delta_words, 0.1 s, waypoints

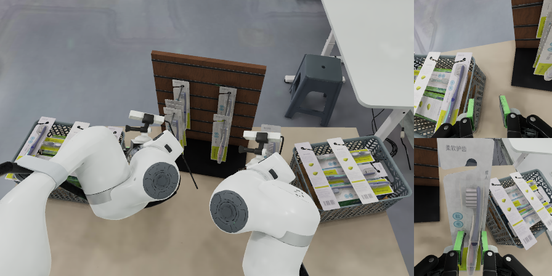R 186 710 410, 39 67 63, 92 -26 -30, 21. L -178 753 493, -30 70 64, 95 28 14, 35. Camera 956, 3 81 59, 100 -3 0

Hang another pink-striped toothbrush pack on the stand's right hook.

R left 99 down 21 near 21 tipaway 22 ccw 8 tipleft 4 close 21 L left 60 up 10 away 11 tipnear 33 cw 2 tipright 6 open 1
